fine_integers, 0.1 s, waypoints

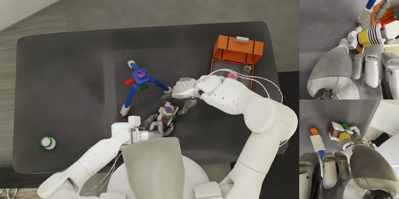R 398 -108 95, -28 24 -93, -73 -68 5, 68, tips -57 -58 199, -54 -137 198, -23 -77 97, -4 -81 91, 15 -88 82. L 360 -59 27, 76 -56 -31, -59 -81 2, 59, tips -51 65 200, -50 137 199, -21 75 100, -1 76 94, 18 83 84. Camera 75 26 1538, 24 -2 -97, -10 -100 0
39805,-10837,9539,-27308,12094,5401,6796,-5672,-5803,19898,-5379,-13689,19786,-2311,-7748,9687,-357,-8055,9080,1541,-8761,8195,36023,-5949,2736,21703,-6886,15596,5907,-5087,6470,19999,-5032,13738,19950,-2053,7526,10047,-97,7600,9436,1817,8276,8442

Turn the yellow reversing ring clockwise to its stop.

39556,-10332,8875,-27715,11652,5375,7056,-5645,-5891,19899,-5332,-13577,19788,-2312,-7749,9686,-358,-8057,9078,1541,-8762,8194,35954,-5946,2704,21715,-6903,15569,4314,-5109,6414,20002,-4996,13648,19951,-2056,7531,10041,-100,7605,9430,1817,8276,8442
